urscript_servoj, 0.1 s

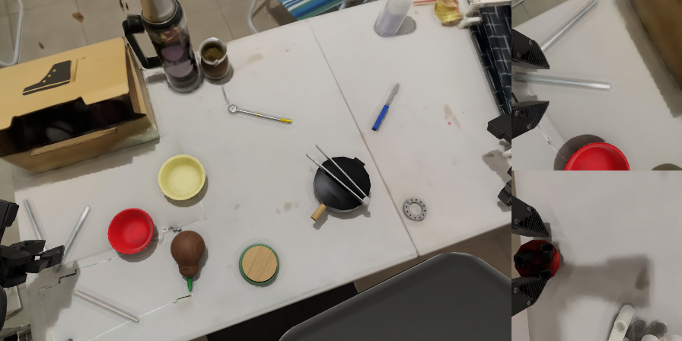R joints 91 -97 -51 -86 -91 64 -8, 157 -622 25, -31 -22 -93, 12 -97 19, 47. L joints 8 59 4 -111 8 66 -52, 380 464 90, 27 -15 -95, -55 -83 -3, 41. Camera 166 63 862, 30 -10 -95, -32 -95 0
servoj([1.5904, -1.6917, -0.8867, -1.4935, -1.5832, 1.1211, -0.1464]) # right
rq_move(143) # right
servoj([0.1327, 1.0342, 0.0764, -1.9455, 0.1346, 1.1593, -0.9082]) # left
rq_move(159) # left

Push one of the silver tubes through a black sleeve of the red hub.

servoj([1.5916, -1.6942, -0.8867, -1.4920, -1.5862, 1.1221, -0.1500]) # right
rq_move(249) # right
servoj([0.0866, 1.0888, -0.0331, -1.8590, 0.1127, 1.1038, -0.9462]) # left
rq_move(160) # left
